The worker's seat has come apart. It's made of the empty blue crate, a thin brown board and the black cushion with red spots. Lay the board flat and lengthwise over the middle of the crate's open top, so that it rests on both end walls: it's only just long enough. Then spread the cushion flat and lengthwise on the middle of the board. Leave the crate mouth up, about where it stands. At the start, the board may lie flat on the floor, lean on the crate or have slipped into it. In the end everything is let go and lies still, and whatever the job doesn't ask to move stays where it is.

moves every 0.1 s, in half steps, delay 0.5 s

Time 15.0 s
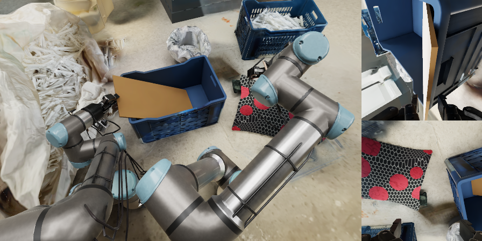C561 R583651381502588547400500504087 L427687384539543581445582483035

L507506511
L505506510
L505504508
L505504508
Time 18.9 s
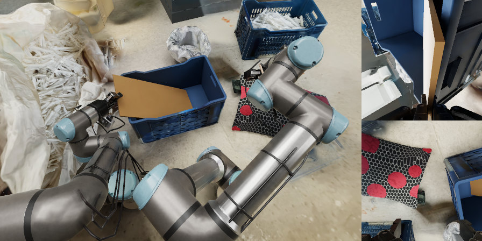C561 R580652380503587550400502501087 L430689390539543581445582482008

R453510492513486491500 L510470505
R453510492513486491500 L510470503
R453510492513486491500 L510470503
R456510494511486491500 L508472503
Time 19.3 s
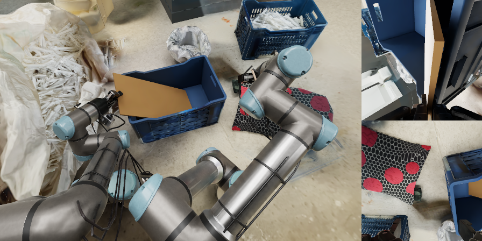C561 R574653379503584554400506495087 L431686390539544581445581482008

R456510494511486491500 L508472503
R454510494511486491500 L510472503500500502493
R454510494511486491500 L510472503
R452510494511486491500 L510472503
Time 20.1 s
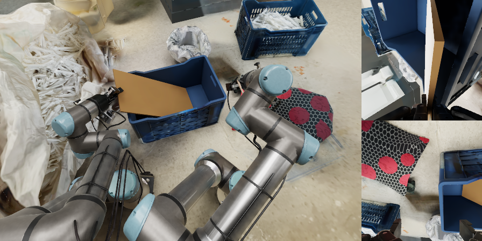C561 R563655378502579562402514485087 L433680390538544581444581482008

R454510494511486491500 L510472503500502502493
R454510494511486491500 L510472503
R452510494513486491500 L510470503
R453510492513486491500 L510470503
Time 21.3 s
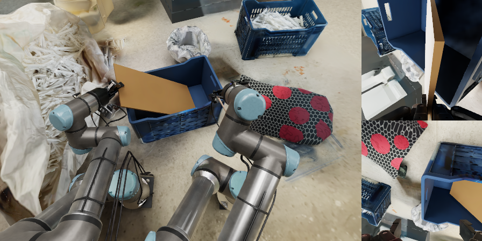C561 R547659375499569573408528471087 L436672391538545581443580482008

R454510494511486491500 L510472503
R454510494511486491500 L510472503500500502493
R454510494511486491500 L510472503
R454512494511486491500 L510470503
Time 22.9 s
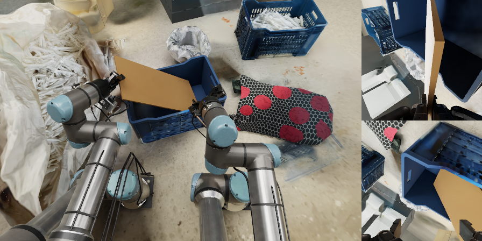C561 R525663372490555583422548459087 L440661392536546581441579481008

R455510492511486491500 L510470503500502502493
R454512494511486491500 L510470501
R452512494511486491500 L510470501
R452512494511486491500 L510470501
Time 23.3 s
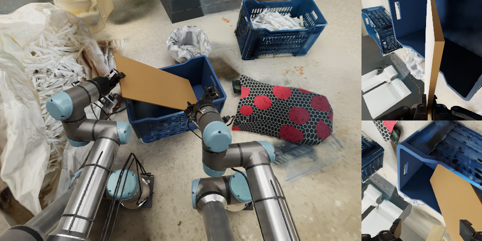C561 R519665371487551585427553457087 L441658392536547581440578481008

R455512492511486491500 L510470501
R457510492511488493500 L510472503
R466508493508490495500 L508478503
R470508495508492495500 L508478503
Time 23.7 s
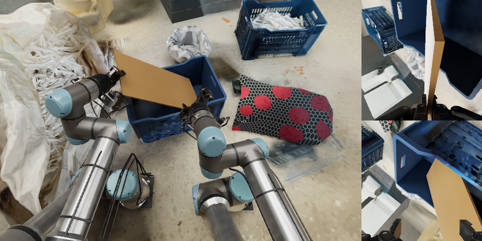C561 R513666370484548586431557456087 L442655393536547580440578481008

R472508496507492495500 L508480501
R472508496507492495500 L506480501502500502493
R474508496507492495500 L506480501
R476506496507492495500 L506482501
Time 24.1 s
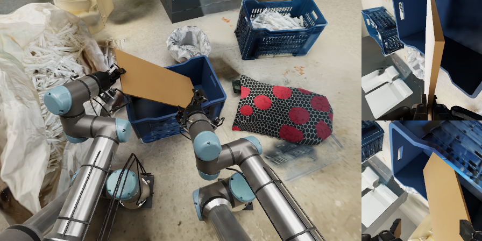C561 R508667369481545587436562454087 L443652393536548580440577481008

R478506496507492495500 L506482501
R480506496505494494500 L506484501
R480506496504494496500 L506484501
R482506496504496496500 L504486500
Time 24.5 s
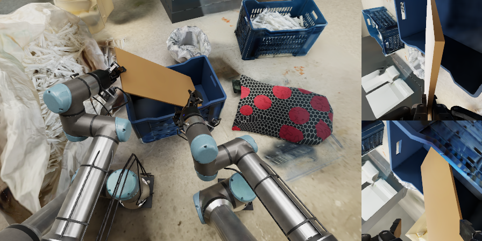C561 R504668369479542588439564454087 L444650393536548580439577481008

R484504499504496496500 L504486500
R486504499 L504486500
R488504499502496498500 L504488500
R490504499 L504488500
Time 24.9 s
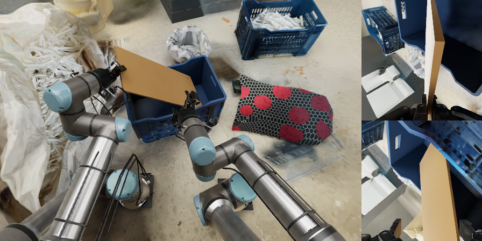C561 R502668368477541588442567454087 L444649393535548580439577481008

R490504499502496498500 L504490500
R490504497 L504490500
R490502497 L504490500
R492502497502498498500 L502490500
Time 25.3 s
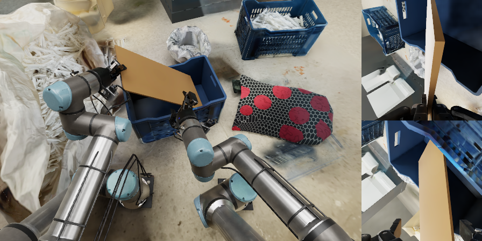C561 R500669368476539589443568454087 L444648393535548581439577481008

R492502499 L502490500
R492502499502498498500 L502490498
R492502499 L502490498
R492502499502498498500 L504490498
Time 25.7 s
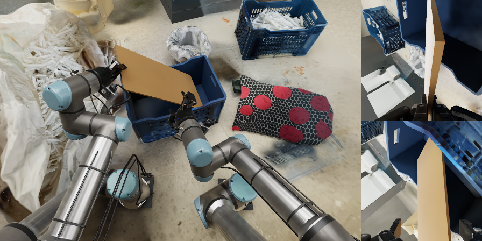C561 R498669368475539589444569454087 L445647394535548581439577481008

R492504499502496498500 L504490500
R492504499 L504490500
R494504499 L502492500
R496502500 L502494500
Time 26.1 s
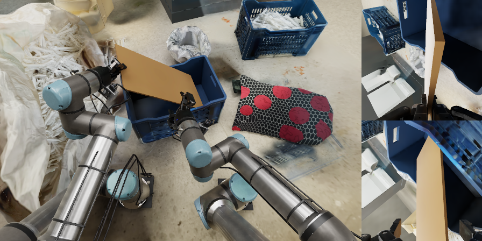C561 R497669368474538589445570454087 L445647394535548581439577481008

L502494500
L502496500
hold
hold
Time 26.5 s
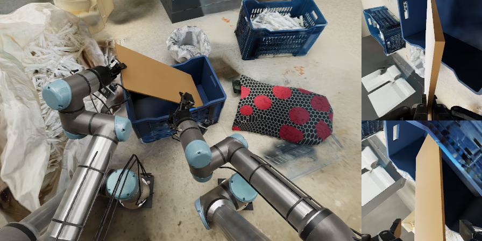C561 R496669368473538589446570454087 L445646394535548581439577481008

hold
hold
hold
hold
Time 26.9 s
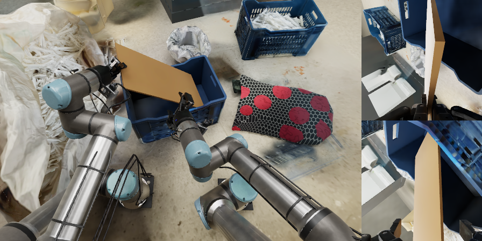C561 R496670368473538589446571454087 L445646394535548581439577481008

R497510506508500503488
R493520509516502505488
R493520511518502506488
R493526513521502508490
R491530515523502510485
R493526513521502510489
R493530515523502510477
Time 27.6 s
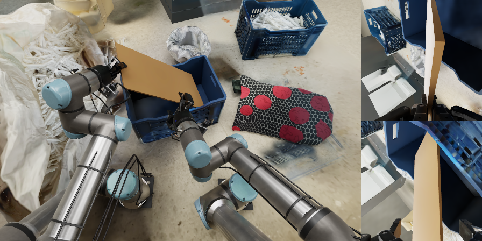C561 R496670368473537589446571454087 L446645394535547581439577482008

R493532515525502510477
R493526513521500510484
R493526515521500510479
R492526517521500510487
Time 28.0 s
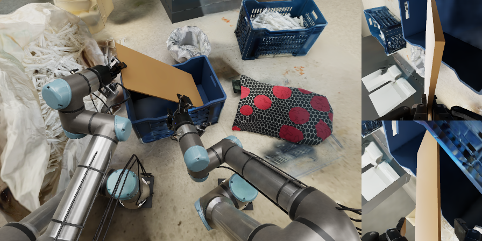C561 R495673370472528592444573461075 L446645394535547581439577482008

R493522515517500508491
R492516519516500505488
R494512522512500505494
R494508522510500503500
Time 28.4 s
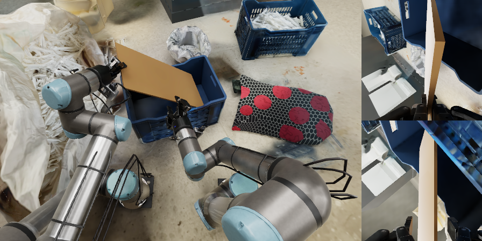C561 R494677371472518594440574468054 L446645394535547581439577482008

R494504524508500503494
R494502524508502503500
R494502524508502503500
R494500520506500503500
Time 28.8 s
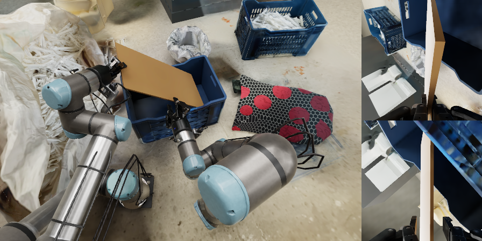C561 R493679373471510595438574474043 L446645394535547581439577482008

R494500518
R496500518504500500500
R494500518
R497500516504500500500
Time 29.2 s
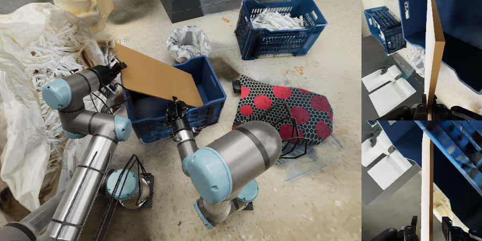C561 R492680376471506596437574476039 L446645394535547581439577482008

R497500516
R497500514504500502495
R497500514504500502495
R497500512504500502495
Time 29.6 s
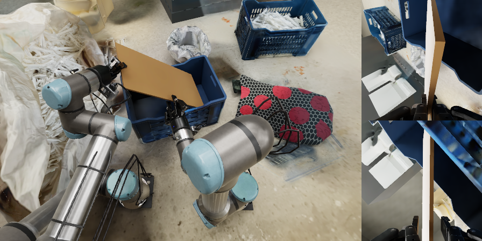C561 R491680378471504596436574478037 L446645394535547581439577482008

R497500512
R497500510
R497500510504500500500
R497500510
